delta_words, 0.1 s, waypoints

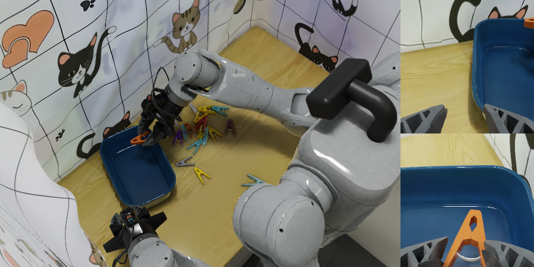R -155 992 579, -60 72 -36, -45 6 89, 31. L -184 962 352, -42 57 71, 86 0 51, 30. Camera 1102, 0 86 51, 100 0 0

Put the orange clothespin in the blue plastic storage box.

R left 35 down 31 near 38 tipaway 3 ccw 5 tipright 5 close 31 L up 1 close 1
